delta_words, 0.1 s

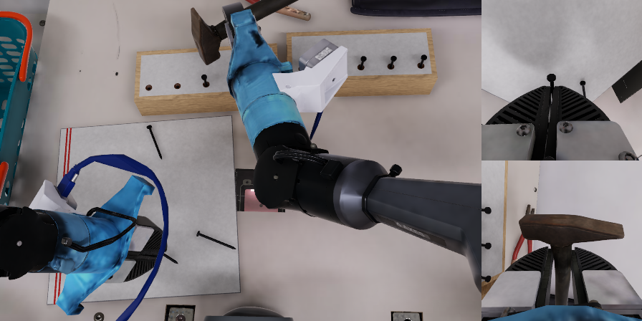R -49 558 401, -26 25 93, -9 -97 23, 20. L -157 660 148, 34 92 17, 55 -34 76, 2. Camera 708, -7 93 37, 100 7 0

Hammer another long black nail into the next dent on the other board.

R close 20 L left 18 up 23 away 27 tipaway 21 cw 6 tipleft 2 close 2
